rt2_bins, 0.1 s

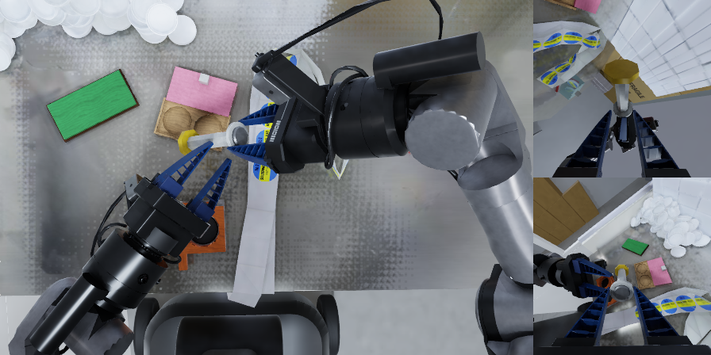R 406 -20 227, 0 77 -64, 87 -32 -38, 42. L 377 17 215, 79 -61 -7, 50 57 66, 38. Camera 315 -28 839, 6 -4 -100, -1 -100 4

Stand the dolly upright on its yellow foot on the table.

0 124 123 126 122 130 129 255 128 131 125 140 121 130 159
